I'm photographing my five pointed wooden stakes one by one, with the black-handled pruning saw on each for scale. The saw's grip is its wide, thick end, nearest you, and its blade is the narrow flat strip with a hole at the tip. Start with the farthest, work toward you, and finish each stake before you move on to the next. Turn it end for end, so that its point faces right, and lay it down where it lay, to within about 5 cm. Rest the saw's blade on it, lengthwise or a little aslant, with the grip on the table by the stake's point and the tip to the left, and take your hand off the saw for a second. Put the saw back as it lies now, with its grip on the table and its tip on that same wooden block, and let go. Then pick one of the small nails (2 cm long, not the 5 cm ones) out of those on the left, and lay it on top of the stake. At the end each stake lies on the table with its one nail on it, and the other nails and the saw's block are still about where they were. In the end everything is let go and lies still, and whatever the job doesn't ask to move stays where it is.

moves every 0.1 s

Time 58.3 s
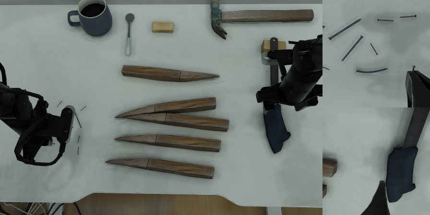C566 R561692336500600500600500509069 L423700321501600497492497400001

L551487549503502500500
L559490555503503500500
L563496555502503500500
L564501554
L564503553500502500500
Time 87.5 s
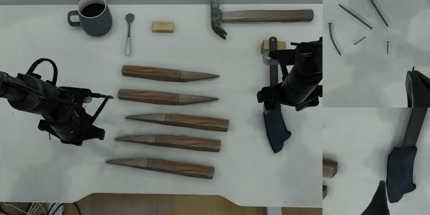C566 R561692336499600502600501508069 L443699322502600501597498477001

L556493545500554501500
L560498545500560502500
L561501545500562502500
L561504545500562502500
L561506545500562502500
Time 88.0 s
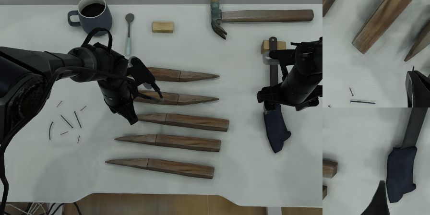C566 R561692336499600502600501508069 L466698339501600500555499416001

L556509541499558501500
L552512537499554501500
L536514526499539501500
L523515517500526501500
L511512508500513501500
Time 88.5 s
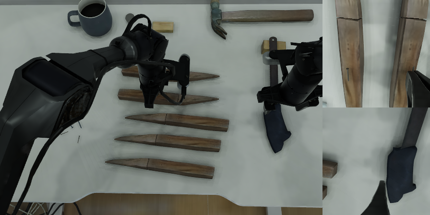C566 R561692336499600502600501508069 L486703353500600499489499401001

L504508504500505500500
L502504502
L502503502
L502502503
L502502503
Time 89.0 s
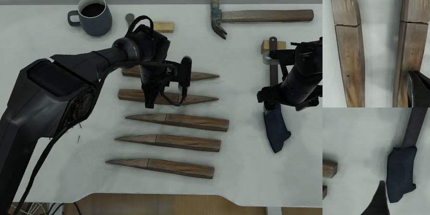C566 R561692336499600502600501508069 L486704353500600498487499401001

L501502502
hold
hold
hold
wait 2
L500500501500500500540
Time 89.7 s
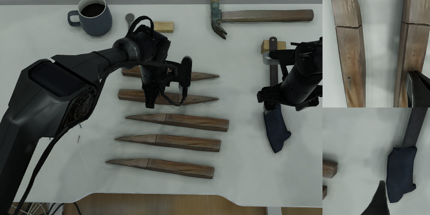C566 R561692336499600502600501508069 L487705353500600499486499401006

L500500501500500500540
L500499501500500500537
L499499500500500500517
L500497499500500500505
L500494499
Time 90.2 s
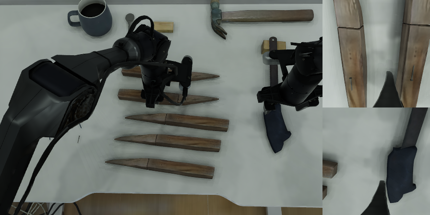C566 R561692336499600502600501508069 L487704354501600499486499401049

L508484493500500501500
L516474487500500502500
L534473473500501504500
L549477462501501506500
L553485459501501507500
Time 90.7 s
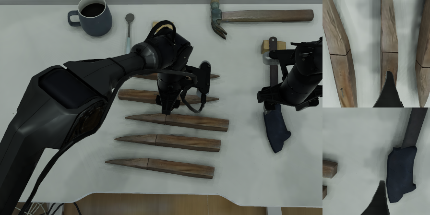C566 R561692336499600502600501508069 L499698344497600498485498401049

L551491460501500507500
L533497473501499506500
L517501483501498505500
L504501494501498504500
L498500500501499503500
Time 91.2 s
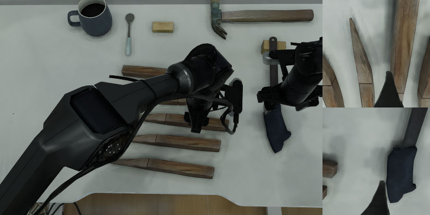C566 R561692336499600502600501508069 L511696335492600499485497401049

L497499501
L498499501
L498499501
L498499501
hold
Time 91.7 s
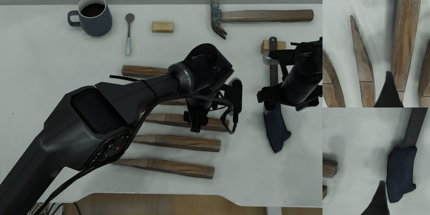C566 R561692336499600502600501508069 L510696335491600499485498401049

hold
hold
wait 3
L500503500
L500505500
L498517501
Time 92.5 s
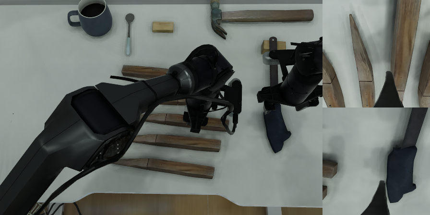C566 R561692336499600502600501508069 L510697335490599499485498401049

L497527502
L497534503
L496537503
L495529503
L496519504
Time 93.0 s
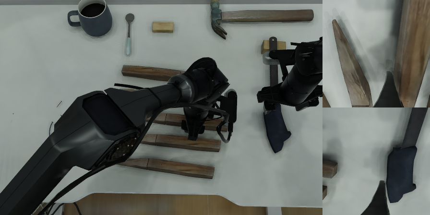C566 R561692336499600502600501508069 L509708334489599499484497401049

L497510504
L498505503
L498503503
L499502503
L499502504
L498501503
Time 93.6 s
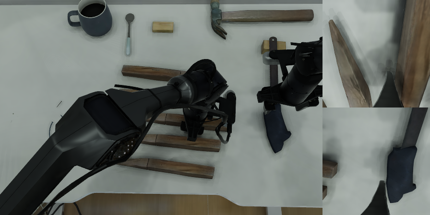C566 R561692336499600502600501508069 L508710335490599499484497401049

L498501503
L498501502
hold
hold
hold
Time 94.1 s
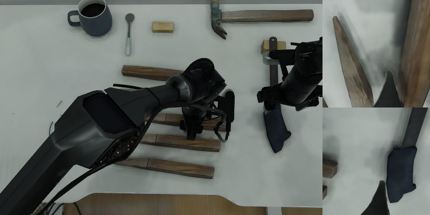C566 R561692336499600502600501508069 L508710335490600499485498401049

hold
hold
hold
L501500500500500499460
L501500500500500499460
L501499500500500499466
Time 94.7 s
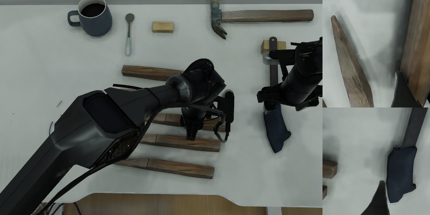C566 R561692336499600502600501508069 L508711335490600499485498401027

L500499500500500500474
L500499500500500500474
L500499500500500500474
L500494500
L500489500
L500474500500496500490
L500460501501492499490
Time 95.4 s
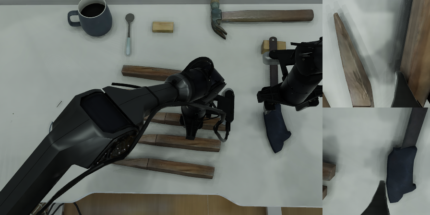C566 R561692336499600502600501508069 L508707335490600499486498401027

L497460502500476500490
L493468501499462500490
L489482500498448500490
L489490501498440500490
L490493501499435500490
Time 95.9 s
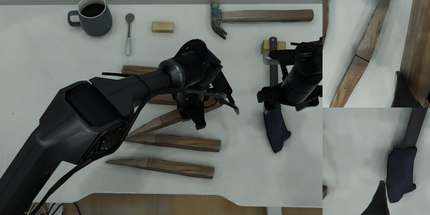C566 R561692336499600502600501508069 L504699337491599495543499410027

L490494501499434500490
L491494501499433499490
L490494500498433499490
L490495501499433498490
L492495502500433498490
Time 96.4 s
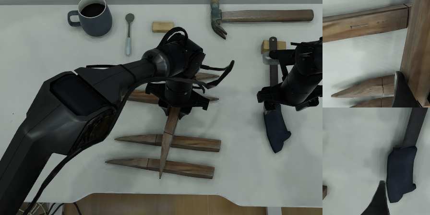C566 R561692336499600502600501508069 L498698337496599488598502480027

L493496503500434497490
L493495504500434497490
L493495504500434497490
L493495504501433498490
R499503500 L493498504501434498490
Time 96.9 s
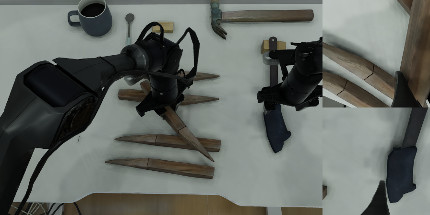C566 R561692336499600502600501508069 L493698338505600492576501565027

R499507500 L493501504501435498490
R499521499499499499500 L494511505501444498490
R499534498498498499500 L496519505501453498490
R499544499 L499525504501470498490
R499545503 L500530501500483498490
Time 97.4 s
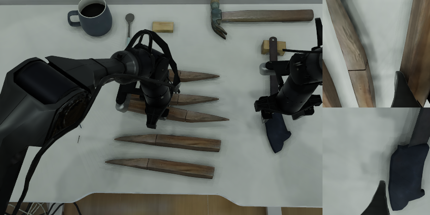C566 R562702334500600498600501509069 L490704340509600500521498598027

R499533506 L501526499500493499490
R498521507 L501518498499496500490
R498510507 L501509499
R499505507 L502504499
R499503506 L502501500
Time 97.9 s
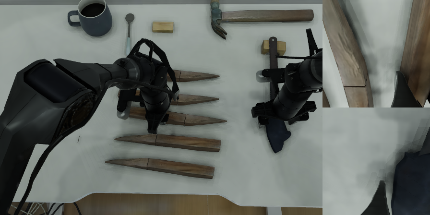C566 R562708334500600499600501509069 L489710339509600500518498598027

R499503506 L503501500
R499503505 L503501501
R499503505 L503501500
R499502504 L503500501
R499501503 L503500501
L502500500
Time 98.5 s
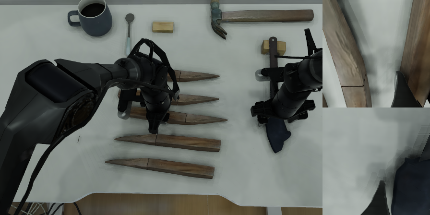C566 R562709335500600500600500510069 L490710340509600501516498599027

hold
hold
hold
R500500500499500500460 L500500499500501500523
R500500500499500500460 L500500499500501500523
R500500499499500500460 L500500499500501500519
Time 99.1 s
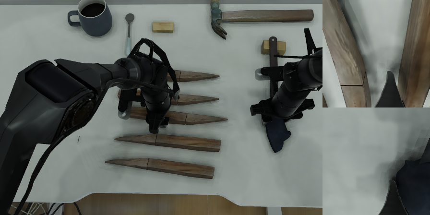C566 R561709336500600500600500510047 L490710340509600500516498599048

R500500498499500500460
R500500499500500500460
R500500499500500500460
hold
R500496498 L500497499
R500491498 L500493500
R499477499499498500490 L498483499
R499464498499495500490 L496473498500503500500
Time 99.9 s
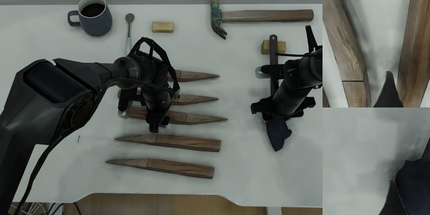C566 R561706336500600500599500511046 L490707340510600501517498599049

R496465496500484500490 L482473494500514501500
R493472494500475500490 L469478490500524502500
R490484491499464500490 L448489485500539504500
R489491491499458499490 L433496482501549505500
R488496491499454499490 L425500481503557505500
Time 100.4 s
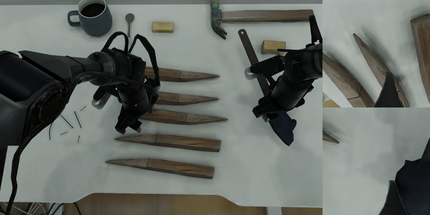C566 R558698336500600500587500550046 L474701333506600495557501582049

R488497491500453500490 L423501483505561504500
R488497492501452500490 L423500484506563503500
R488496493501452500490 L424500484507563502500
R487496495502452500490 L433500486507557501500
R487496496502452501490 L441500489506550500500
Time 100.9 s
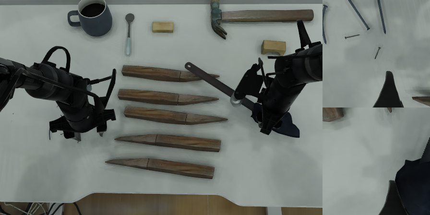C566 R554698333500600499536501593046 L444701325502600497599499514049

R488499496502456501490 L461499495505535500500
R489502496502460501490 L476498498504523500500
R492511497502472501490 L489498501503511500500
R495520498501481501490 L494498502502505500500
R498526497500491501490 L496499502
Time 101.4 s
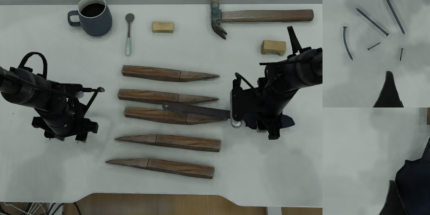C566 R550702332499600500493500600046 L437701324502600499599498489049

R499527498500496500490 L497499502
R499519500 L497499502
R498512503 L497499502
R498504505 L497499501
R498501505 L498499500
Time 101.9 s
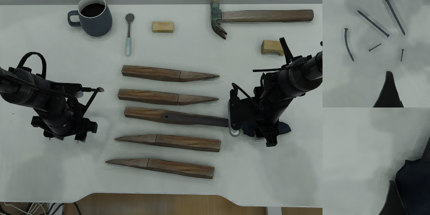C566 R550709330499600498491502600046 L436701324502600499599498488049

R499499504
R499499504
R499499503
R499499503
R499499503
R499499502
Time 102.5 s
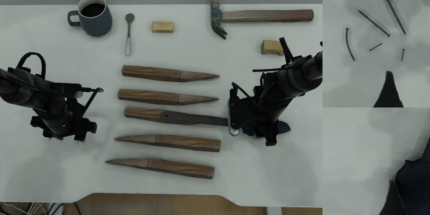C566 R550709331499600499491501600046 L436701324502600500599498488049

hold
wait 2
R500499501500500500524
R500499501500500500524
R500499500500500500520
hold
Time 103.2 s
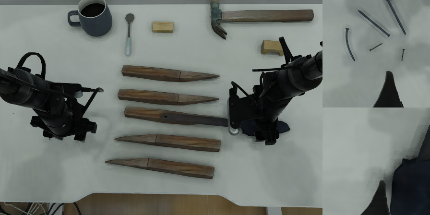C566 R550708332499600500491500600069 L436701324502600500599498488049

R501495499
R501490499
R501474499
R501461497
R502465493
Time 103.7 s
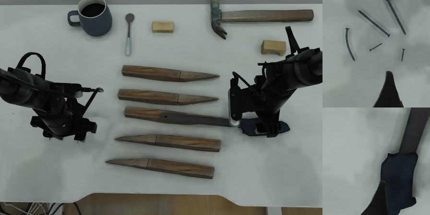C566 R549699335498600503491496599069 L436701324502600500599498488049

R503475491497500499500
R504489490497500499500
R503497490497500499500
R503501491497500499500
R503502491497500499500
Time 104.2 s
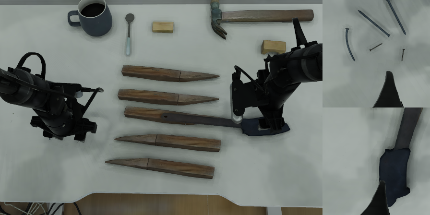C566 R549694334498600503490497599069 L436701324502600500599498488049

R503501491497500499500
R503501492
R502501493
R501501496
hold
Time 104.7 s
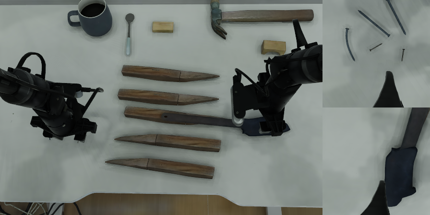C566 R550695332498600501490499600069 L436701324502600500599498488049

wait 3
R500502499
R500505499
R500517498500500499500
R500528498500500498500
R500537498
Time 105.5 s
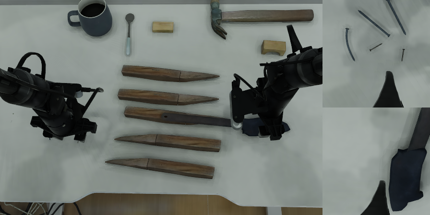C566 R550698331500600499490501600069 L436701324502600500599498488049

R500539499
R499529502
R498519505
R498509507
R497505508
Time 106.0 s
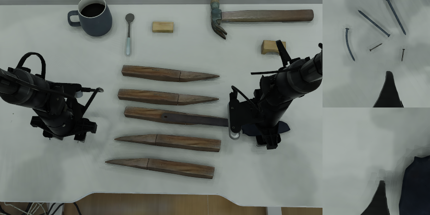C566 R551708329501600497491503600069 L436701324502600500599498488049

R497503507
R498503507
R498503507
R498503506
R498502505
R499501504
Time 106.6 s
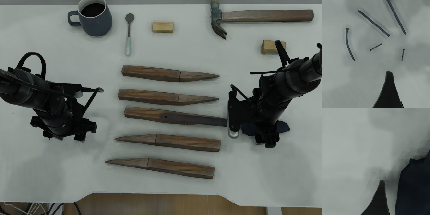C566 R550709330501600499491501600069 L436701324502600500599498488049

R500500502
hold
hold
hold
R500500500500499500460
R500500500500499500460
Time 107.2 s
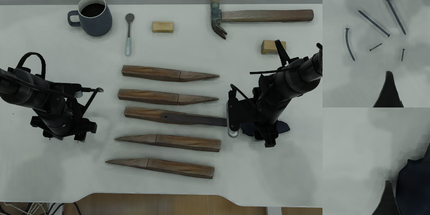C566 R550709330501600500491500600051 L436701324502600500599498488049

R500500500500500500460
R500500500500500499460
R500500500500500500460
R500500500500500500460
R500496499
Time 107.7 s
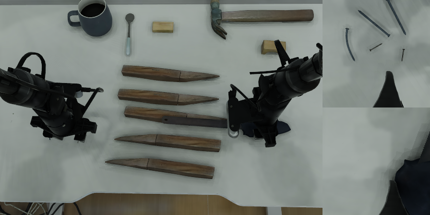C566 R550709331501600500490500599046 L436701324502600500599498488049

R500492499
R500478499500501500490
R500465500500502500490
R503466499499511500490
R506473498498520500490
R510485498498533501490
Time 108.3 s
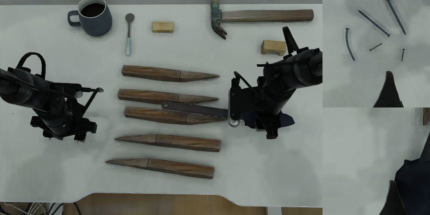C566 R550699333501600501500499600046 L436701324502600500599498488049

R512492500498542501490
R514496502498548501490
R514496504499550502490
R514496506499551502490
R514496507500551502490
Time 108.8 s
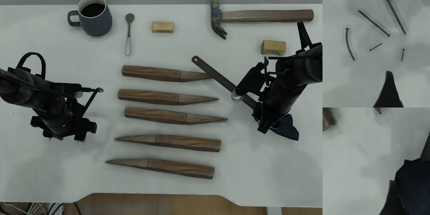C566 R555698333500600500559500581046 L436701324502600500599498488049

R514497507500552502490
R513497507500552502490
R513500507500549502490
R512503506500547501490
R510512504500537501490
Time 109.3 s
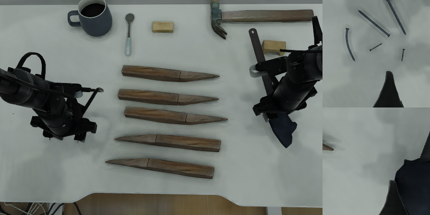C566 R560699335499600501596500527046 L436701324502600500599498488049

R507519503500528501490
R505523503500516501490
R502524504501508501490
R501517505502504500490
R501511504502503500490
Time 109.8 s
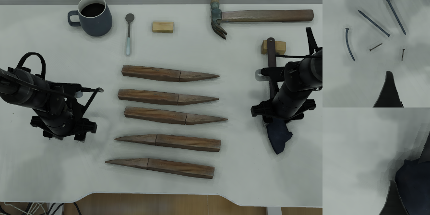C566 R561708334500600499599501510046 L436701324502600500599498488049

R501504504501503500490
R501500504
R501499503
R501499502
hold
